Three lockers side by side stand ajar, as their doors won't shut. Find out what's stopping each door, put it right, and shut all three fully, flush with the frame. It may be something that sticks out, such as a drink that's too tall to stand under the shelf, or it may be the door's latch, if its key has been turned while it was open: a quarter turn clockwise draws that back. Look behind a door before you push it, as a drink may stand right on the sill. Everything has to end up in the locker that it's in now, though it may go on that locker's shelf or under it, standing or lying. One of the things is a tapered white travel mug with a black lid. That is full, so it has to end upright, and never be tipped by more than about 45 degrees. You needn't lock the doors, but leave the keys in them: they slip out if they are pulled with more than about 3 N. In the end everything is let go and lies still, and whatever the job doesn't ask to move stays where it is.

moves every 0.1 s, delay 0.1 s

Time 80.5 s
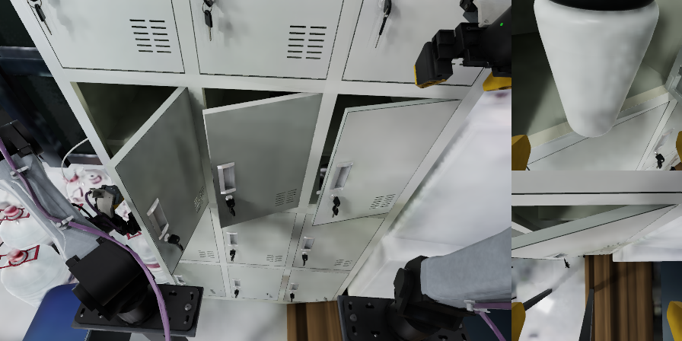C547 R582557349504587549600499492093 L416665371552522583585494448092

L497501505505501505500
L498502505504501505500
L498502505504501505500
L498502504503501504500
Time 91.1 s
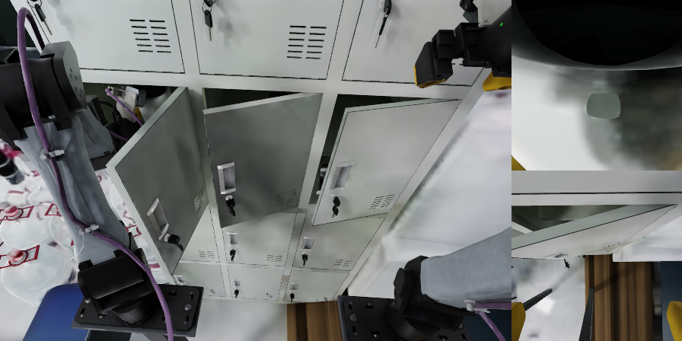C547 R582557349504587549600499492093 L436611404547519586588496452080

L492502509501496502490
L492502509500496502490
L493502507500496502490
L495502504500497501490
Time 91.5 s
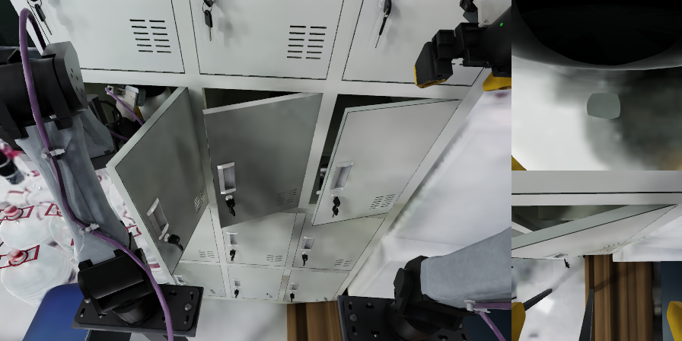C547 R582557349504587549600499492093 L435611406546518587589497454080

L497502502
L498502501
L498502500
L499502500
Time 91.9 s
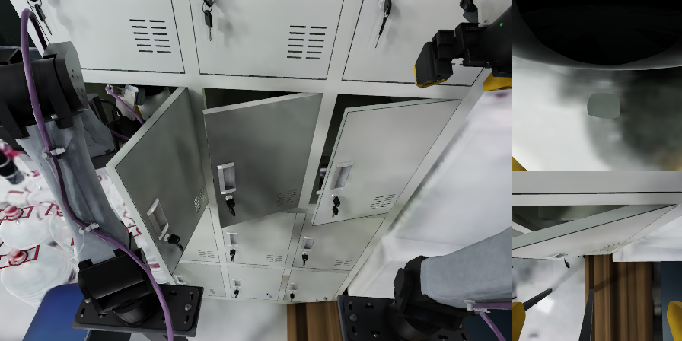C547 R582557349504587549600499492093 L435611406545518588589497455080

L499502499
L499502499
L499502499
L499502499
L499502499
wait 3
L501502499499500500514
L501502500499500500512
L501502499499500500510
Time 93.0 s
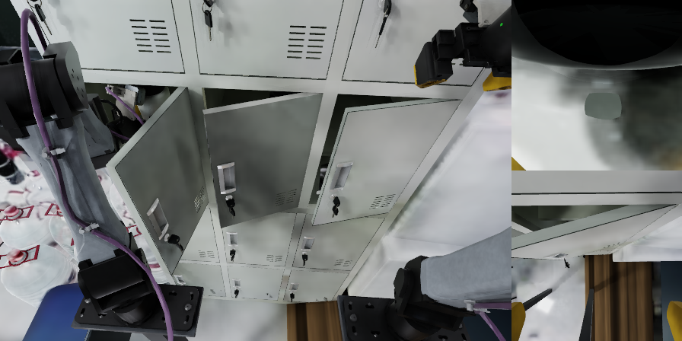C547 R582557349504587549600499492093 L434611406544519588590498456086

L502500499
L502500498
L503500498
L503499489500505499500
L503499479500508500500
L499499466500509500500
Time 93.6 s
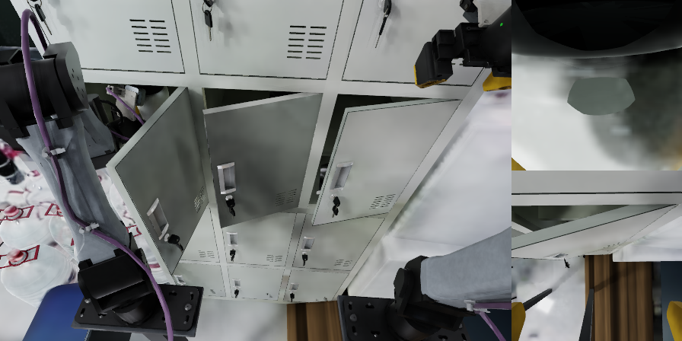C547 R582557349504587549600499492093 L434612406544519588589500455091

L493498456500508500500
L488492453502505500500
L486487455503503500500
L489488463503501499500
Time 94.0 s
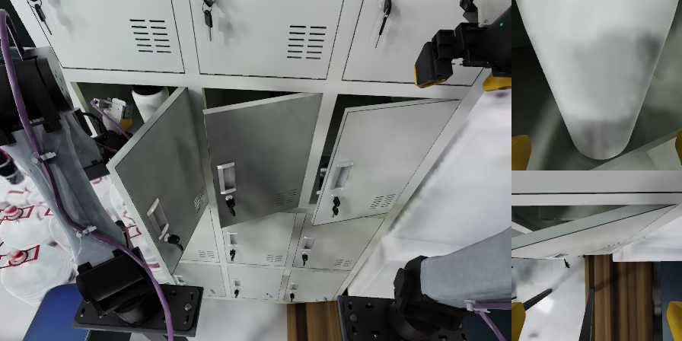C547 R582557349504587549600499492093 L427614393544521587590498455091

L492490471502500499500
L500491482
L504490489502503500500
L507490493502504500500
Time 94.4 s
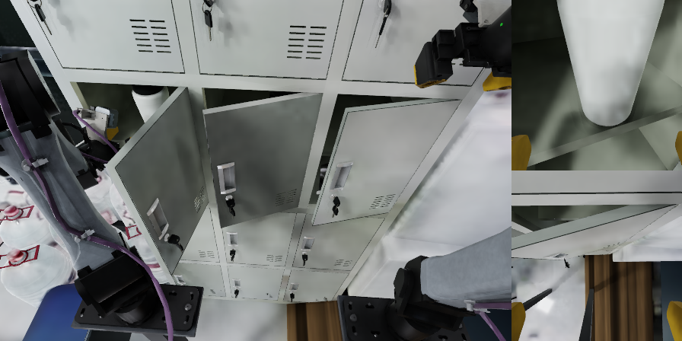C547 R582557349504587549600499492093 L423614388541520589591497459091

L507490494502504500500
L506491494502504499500
L506491494501504499500
L505493494501503499500
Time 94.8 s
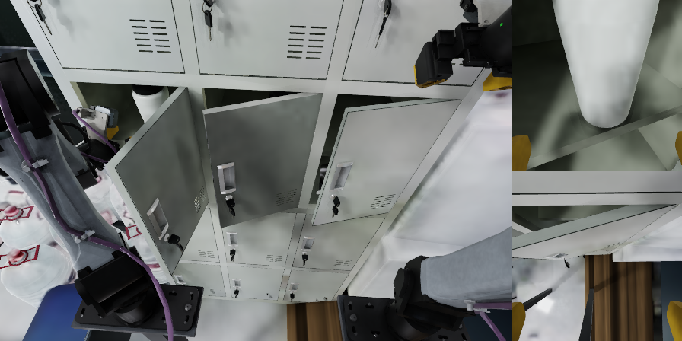C547 R582557349504587549600499492093 L424613387543519588590498457091

L504496496
L502500497
L501502499
hold
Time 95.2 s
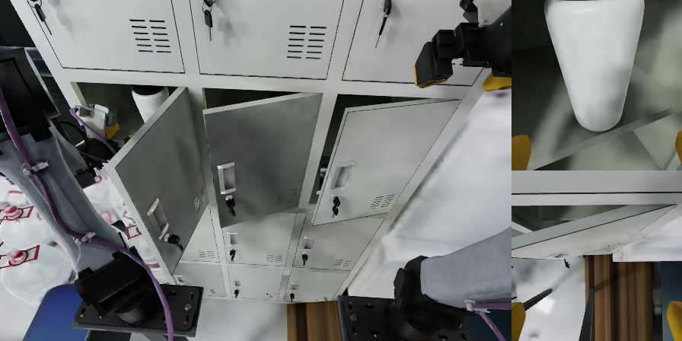C547 R582557349504587549600499492093 L425611386545518587589498455091

hold
hold
L506510493484496484460
L514520486467492467460
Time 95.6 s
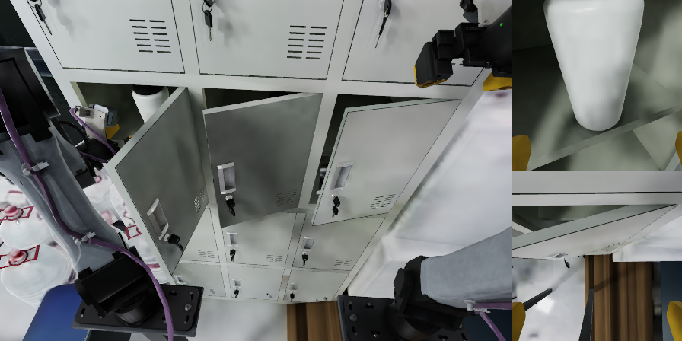C547 R582557349504587549600499492093 L425612385545520587589495455073

L521504483462489463460
L525487482461488465460
L529471480465488474460
L530464479468488481476
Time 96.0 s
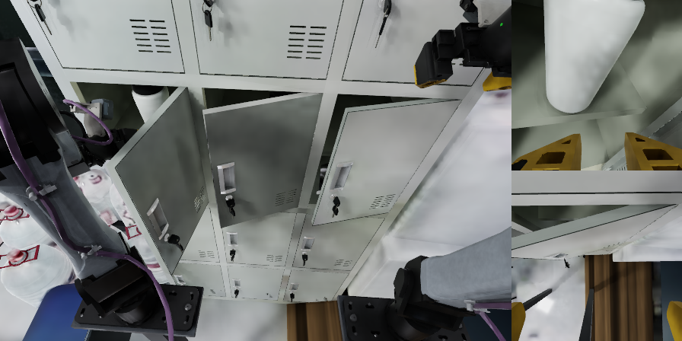C547 R582557349504587549600499492093 L431607380546531583586461467015

L529461474470488490495
L529461468471489496500
L532462459474491503500
L536462452476493508500
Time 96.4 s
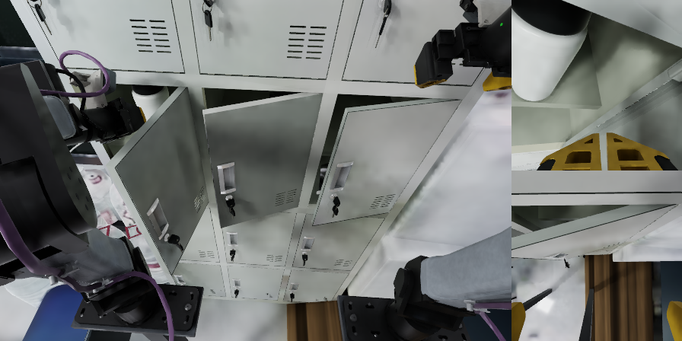C547 R582557349504587549600499492093 L443587371542546578585451483000

L540468443478496509500
L541472438479498509500
L539479437481500507500
L537481438484502507500
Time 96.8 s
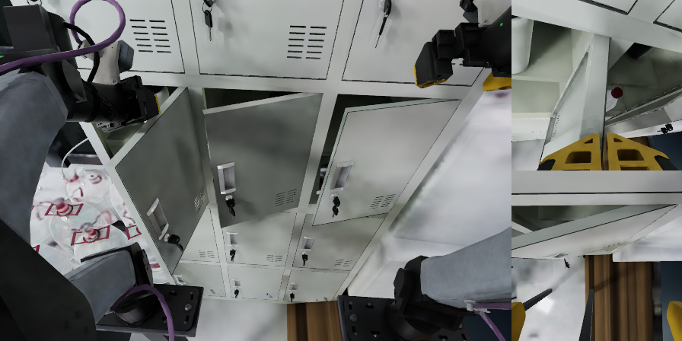C547 R582557349504587549600499492093 L459573353541559570589458484000

L527490447488504509500
L518496456491505511500
L503509473494506516500
L494516486497507521500
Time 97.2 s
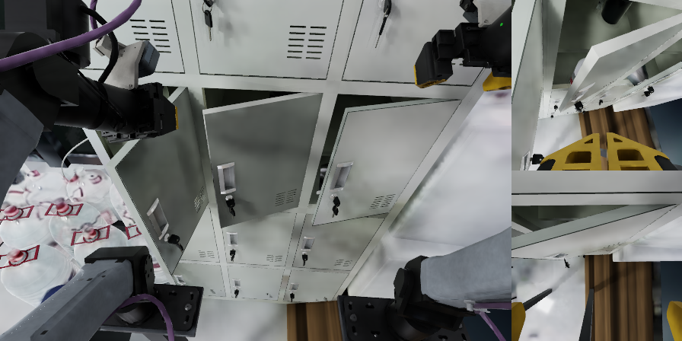C547 R582557349504587549600499492093 L469570337543567560590464476000

L485530497495506523500
L482542502493506523500
L482543503490503518500
L485536503490502514500
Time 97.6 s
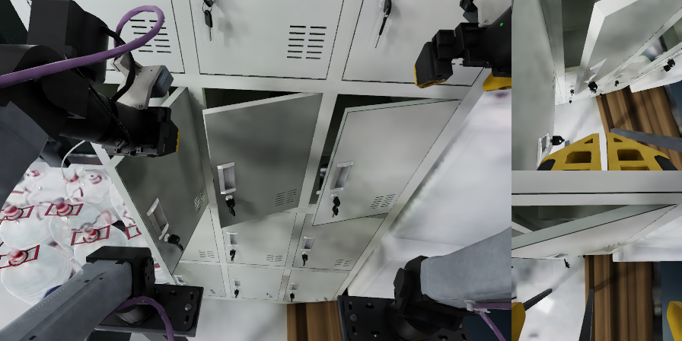C547 R582557349504587549600499492093 L466581335534578553593478472000

L490519505494501509500
L492510504498500507500
L494504504500500505500
L494503504500499505500
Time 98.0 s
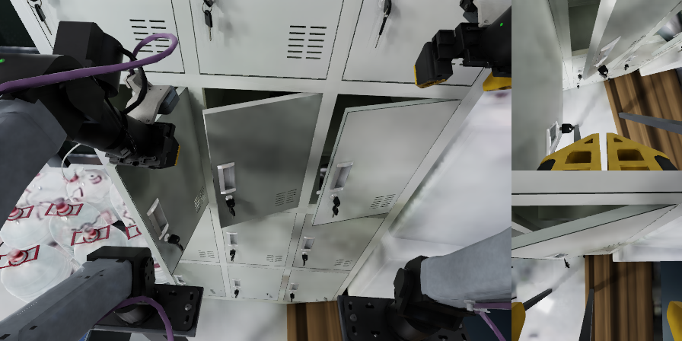C547 R582557349504587549600499492093 L465585335532582548594481471000

L495502504500499504500
L495501504500499504500
L495501504500499503500
L497501504
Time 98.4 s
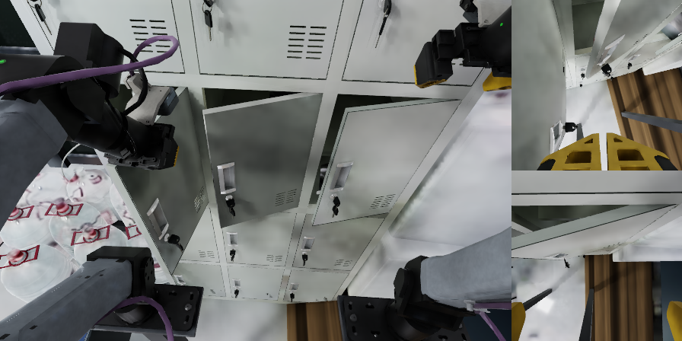C547 R582557349504587549600499492093 L464586335530582548594482472000

L499499503
L500498503
L500498503
L501498502
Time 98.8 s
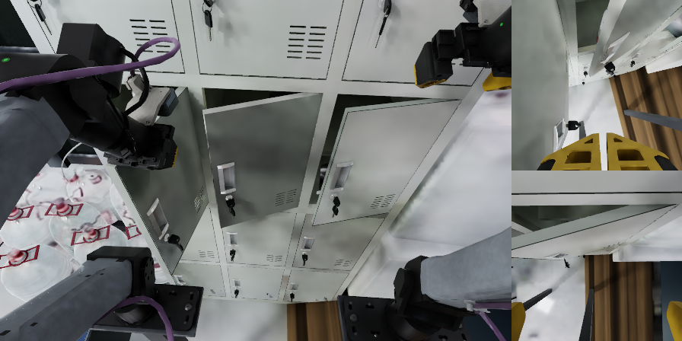C547 R582557349504587549600499492093 L463586335528583547595484472000

L501497502
L501497502
L501498502
L500498502
L500498502
hold
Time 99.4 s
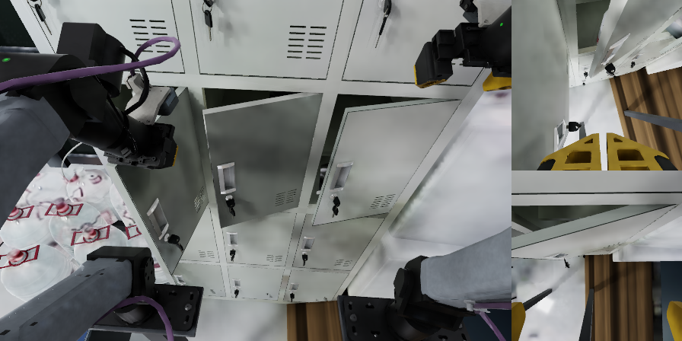C547 R582557349504587549600499492093 L463586336528583548595484472000

L489498504501492502500
L478498508501484503500
L465494517505477504500
L455489524509473505500
L447483533516471504500
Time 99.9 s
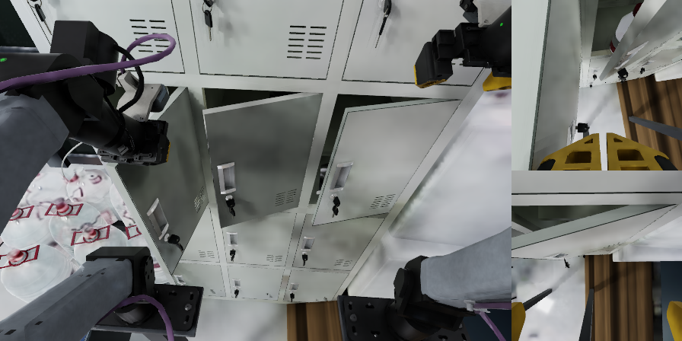C547 R582557349504587549600499492093 L458586338520582553598487483000

L441479540522471504500
L438478544527474503500
L439480546530478502500
L445484545530485502500
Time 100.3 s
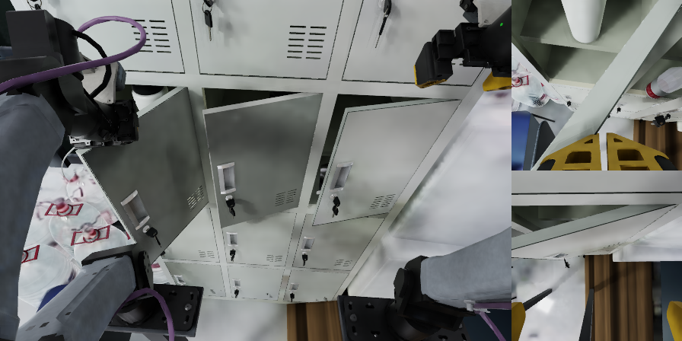C547 R582557349504587549600499492093 L438580351496568573599491513000

L451484546530490503500
L460484545529496504500
L467483544528500505500
L473490540524503504500
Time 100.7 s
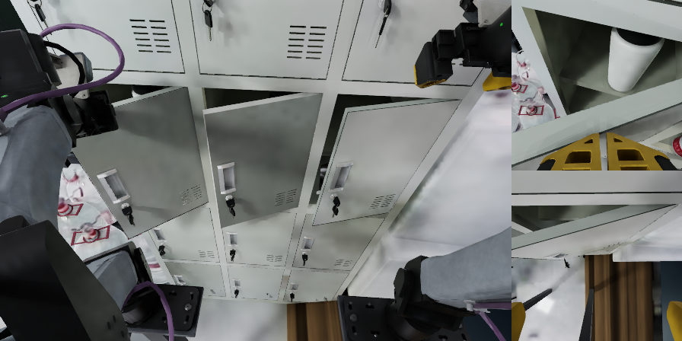C547 R582557349504587549600499492093 L425581362487552584597490521000

L478497537520504503500
L484497533517505503500
L489491531517505504500
L492490529515505504500
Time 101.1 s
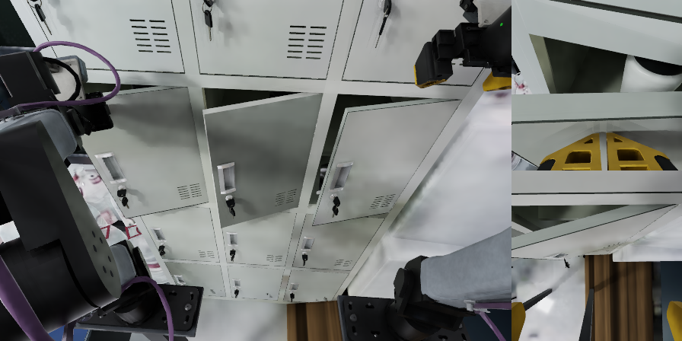C547 R582557349504587549600499492093 L418585374488540591598490517000

L493494528513505503500
L496502526508505501500
L499507524504504500500
L501503520503504500500
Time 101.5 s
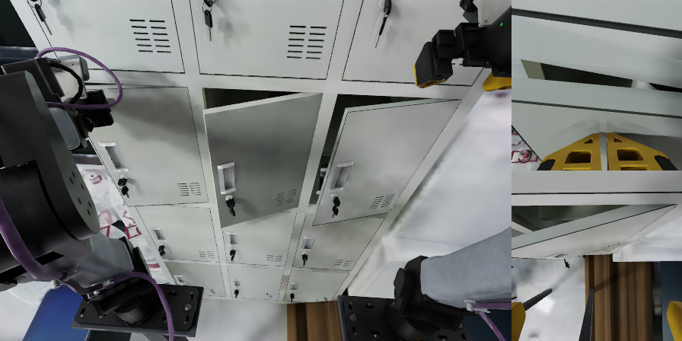C547 R582557349504587549600499492093 L415587381489536593598491515000

L502495519504504501500
L501487518505503501500
L501484517505503502500
L502485514505502501500
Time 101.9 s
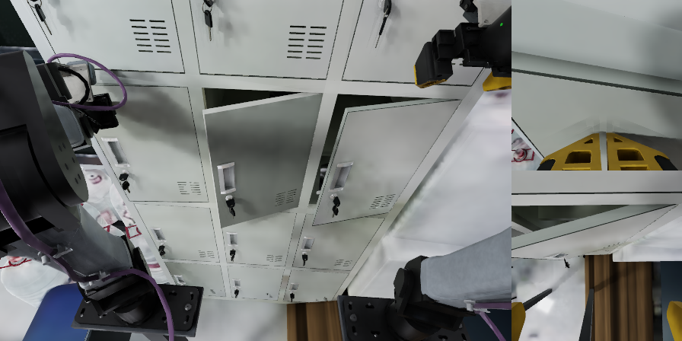C547 R582557349504587549600499492093 L415591385492537592599490513000

L501486510505502501500
L500488507504501501500
L499488506504501501500
L499488506504501501500
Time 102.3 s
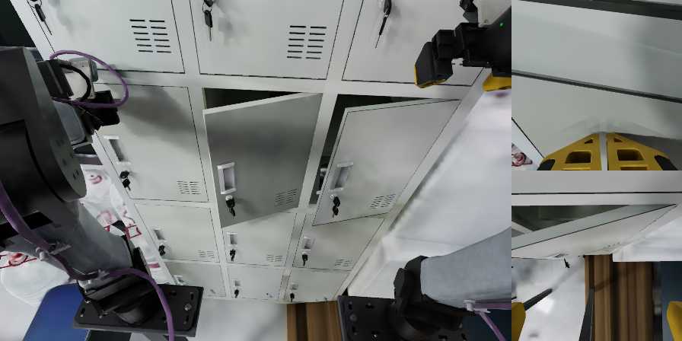C547 R582557349504587549600499492093 L416590386493537593599490512000

L499488506504501501500
L500489506504501501500
L501492504503501500500
L501492504503501500500
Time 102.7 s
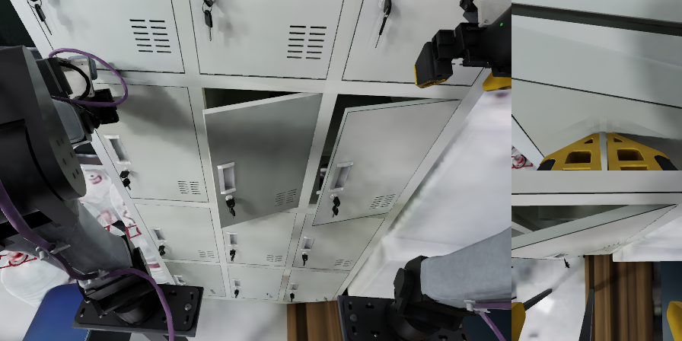C547 R582557349504587549600499492093 L415589387493536593599490512000

L500492504
L500492504
L501493504503501501500
L500493504
L500492504
L500492504503501501500
L500492504503501501500
L500492504503501501500
R492499495497516508463 L508497491499504498500
R484499490494531516463 L515502478496507495500
R466489496495537520481 L513494463498504496535
R455479504498538520500 L508488449499500497535
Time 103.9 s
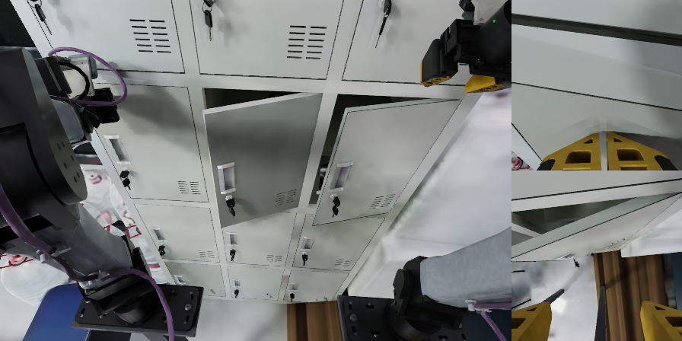C547 R576556349502589546597510476056 L417585385496533594599489508012

R445474510502537520500 L501496449499497499523
R443475511503537520500 L500509456496496498500
R442481509503539521500 L503524472493498496500
R441485510503540521500 L505531481491499494500
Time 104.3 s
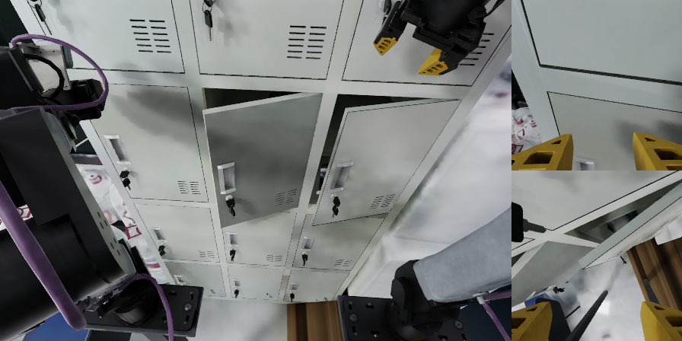C547 R553547355496586550584531455056 L415575374490524596599493512035

R438495509500539520500 L506531487491500494500
R436502510499538519500 L506529488491500495500
R434513511498532513500 L506528488491500495500
R434519512499526507500 L506528488491500495500
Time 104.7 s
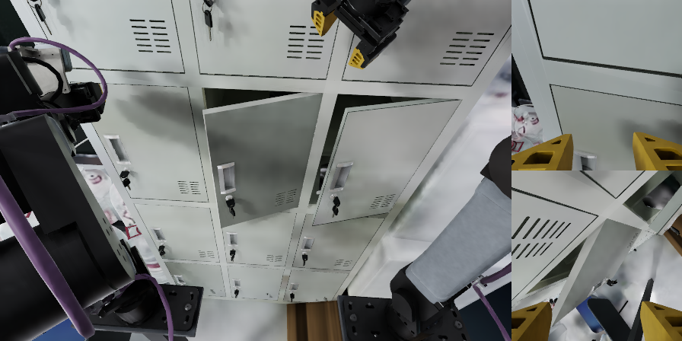C547 R530547358492585551564544437056 L415576373490526596599492512035

R434525513501516498500 L505524489493500496500
R435528513504508491500 L503516493495500497500
R432537504502502490500 L502508496497501499500
R428544495499499492500 L501502499
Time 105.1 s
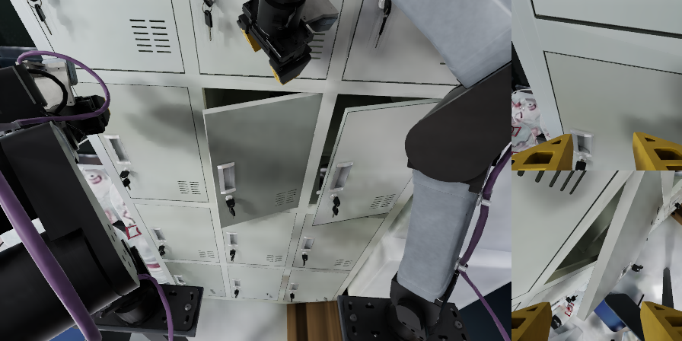C547 R500558361496587550559542431056 L416583370491533594599489513035

R440547491493506500500
R452546492489514506500 L500498501
R475535497488520509500 L499497501
R487525501488521510500 L499497501
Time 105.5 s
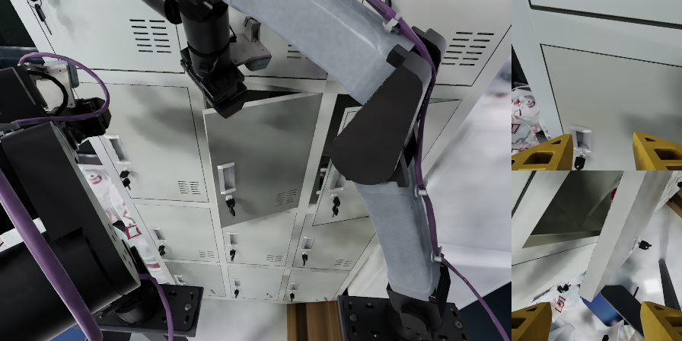C547 R481573359497591542555537425056 L417584370492534594599489512035

R497516501491516507500 L499497501
R502512503493512504500 L499497501
R505510503495508501500 L499497501
R505509502496505499500 L499497501
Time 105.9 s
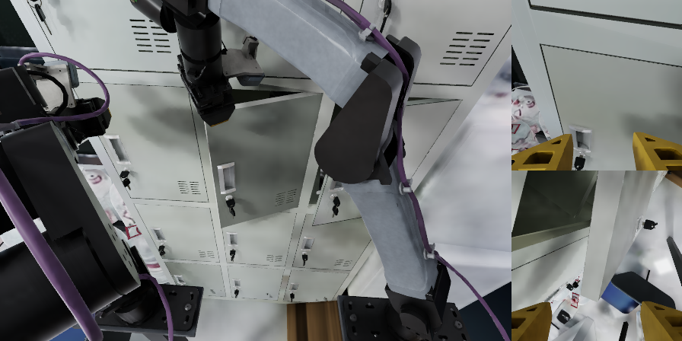C547 R479575359494592538542537417056 L417584370492534594599489512035

R505509501497504498500 L499497501
R505509500497503497500 L499497501
R505509500497502497500 L499497501
R505509500497502497500 L499497501
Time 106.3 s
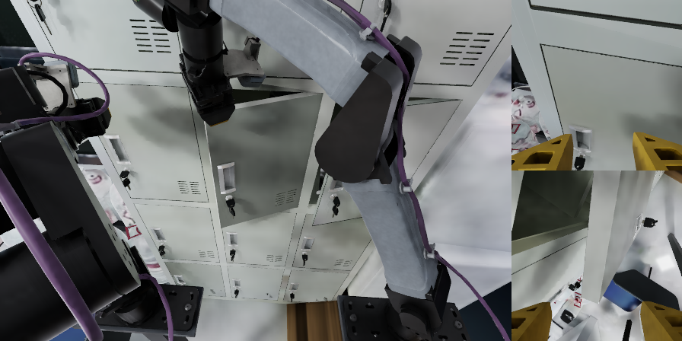C547 R479576359493593537541537416056 L416584370492534594599489512035

R504508501498502497500 L499497501
R504507501498501497500 L499497501
R504504500 L499497501
R504500499 L499497501
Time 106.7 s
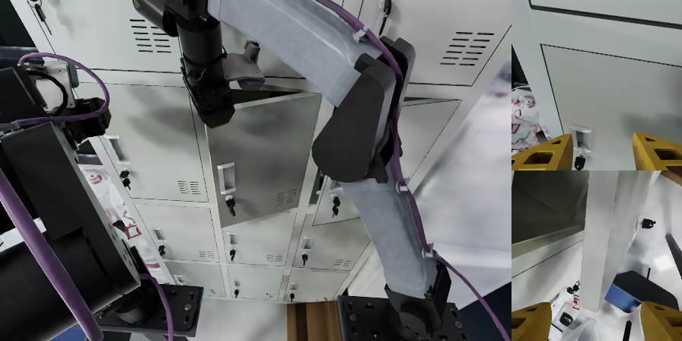C547 R480578360496593535540534415056 L416584370492534594599489513035

R503497499 L500497501
R501496499 L500498501
R500496499
R500497500
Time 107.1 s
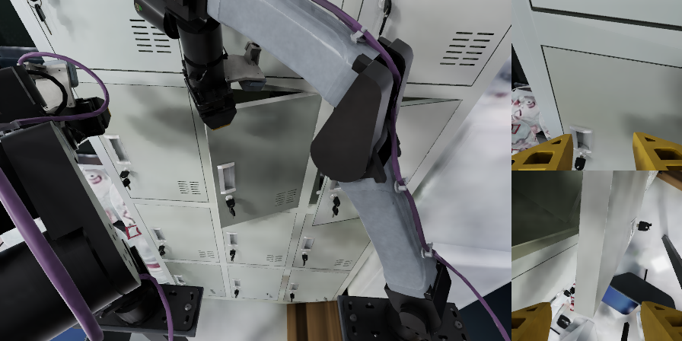C547 R480578359497594535540533415056 L416583370492533594599489513035

hold
hold
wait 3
R492510505497499505500
R483519510494498510500
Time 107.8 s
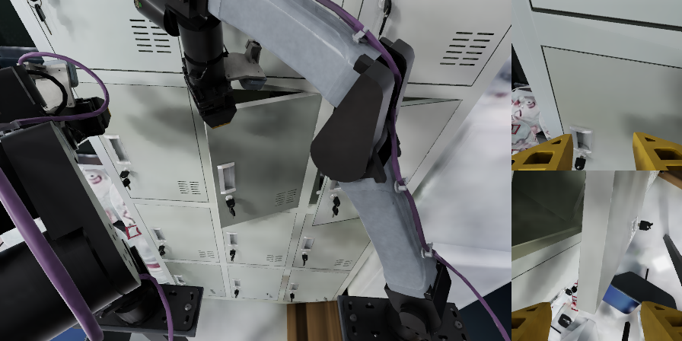C547 R480578359496594534540533415056 L416583370492533594599489512035

R497529505491493503500
R511530499490489497500
R517519481491480492500
R516500468493474493500
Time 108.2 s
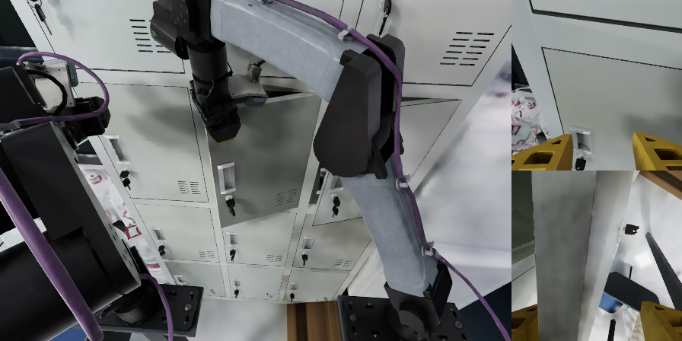C547 R483591360500597522545520413056 L416583370492533594599490512035

R520481455495469494500
R526474446494467495500
R533475441493466493500
R539478441492465492500
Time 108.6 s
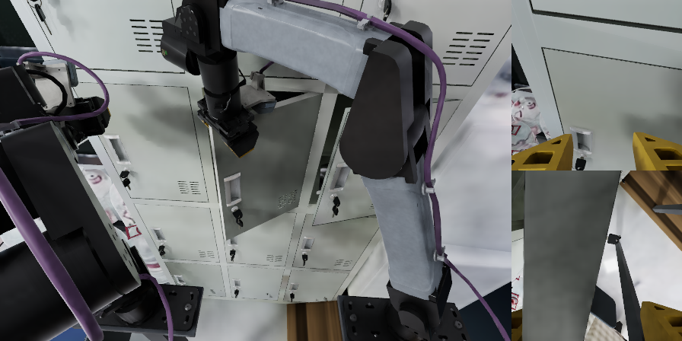C547 R491591347505599515569507428056 L416583370492533594599490512035

R548483445492464491500
R554487449492463491500
R559488455493462491500
R562488461493461491500
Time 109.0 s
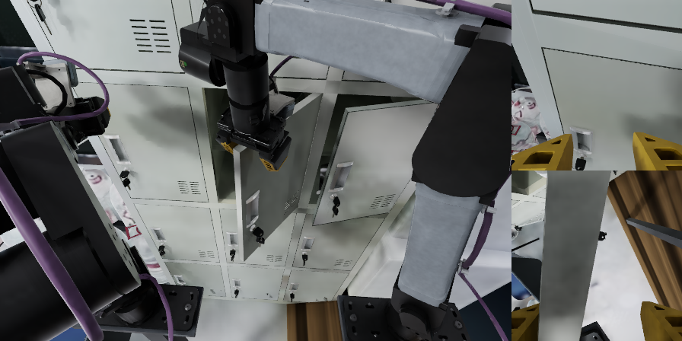C547 R504588334509599510587497451056 L416583370492533594599490512035

R566489469495461490500
R571491475496461489500
R576492485499465488500
R578491492503467486500
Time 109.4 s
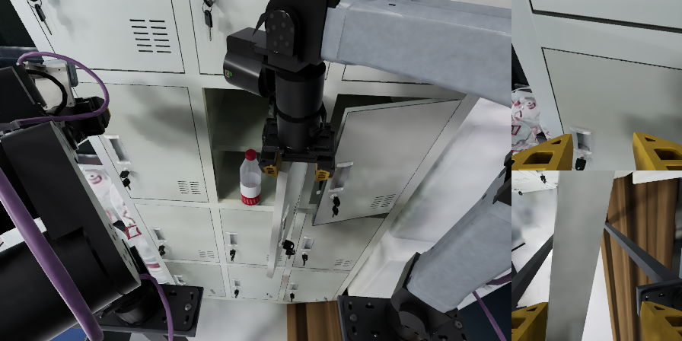C547 R522586324512599508598490484056 L416583370492533594599490512035

R575492496505475487500
R571493498506482487500
R557495498505491489500
R544496497505496491500
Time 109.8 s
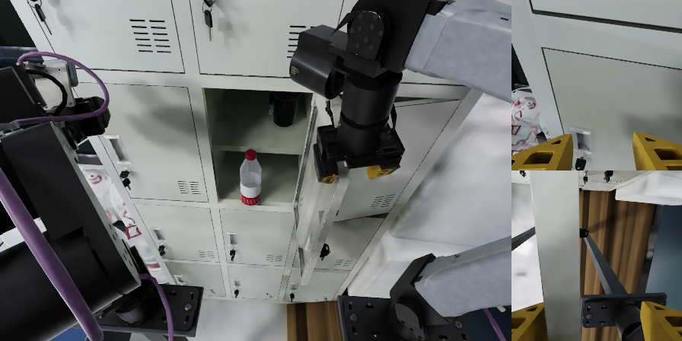C547 R545584323518597515598482502056 L416583370492533594599490512035

R527498497503498494500
R517499497502498495500
R511499497502498496500
R509499497502498496500
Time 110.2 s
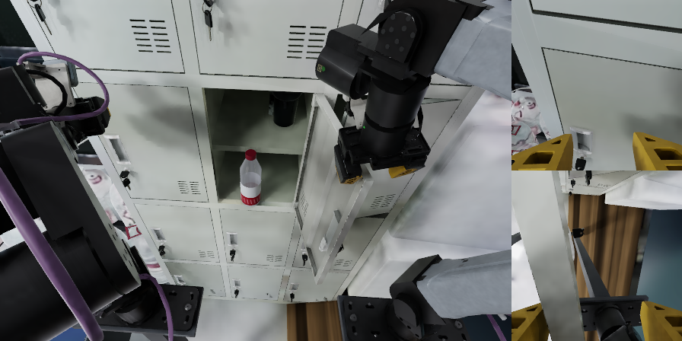C547 R549584323520597516598479502056 L416583370492533594599490512035

R509499497502498497500
R509498497502498497500
R507498498501499497500
R505498499
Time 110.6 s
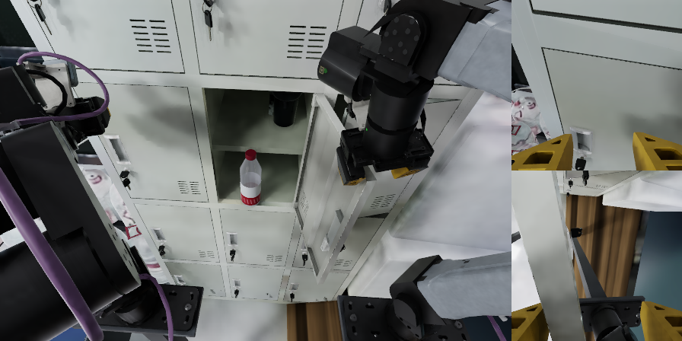C547 R551584322521596518597478504056 L416583370492533594599490512035

R503500499
hold
hold
hold
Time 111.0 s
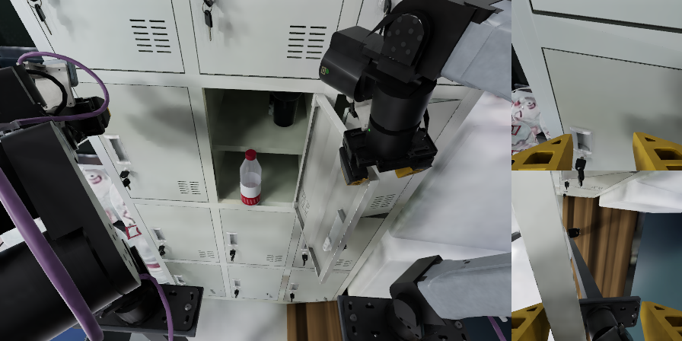C547 R552584322523596518597476504056 L416583370492533594599490512035

hold
R494494497500490503500
R489487494500480507500
R484474497507477511500
R478463501514477515500
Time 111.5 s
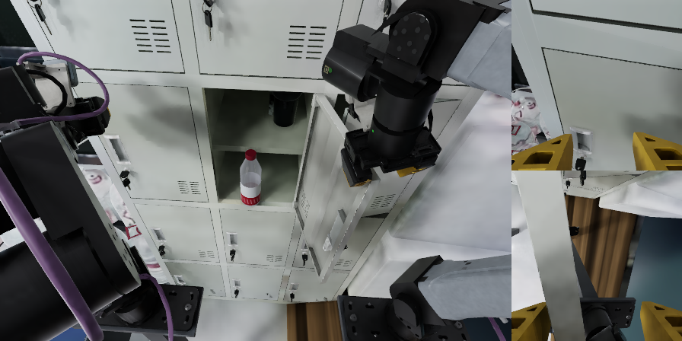C547 R552582321520596521596477514056 L416583370492533594599490512035

R462458515520484521500
R450459527523490526500
R433471541521497528500
R420479552521502530500
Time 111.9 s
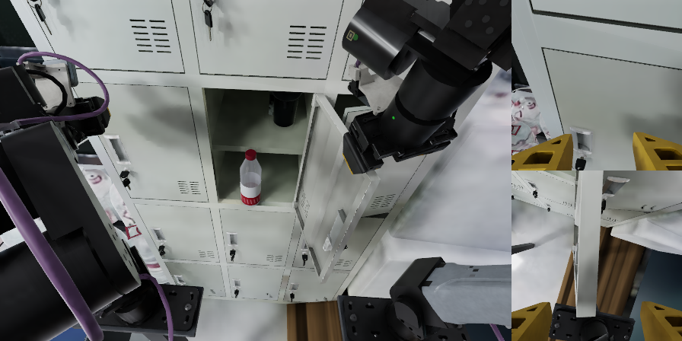C547 R545572325504592539596486524056 L416583370492533594599490512035

R414494560518507528500
R414505565516512526500
R423522567514515521500
R431533567513517518500
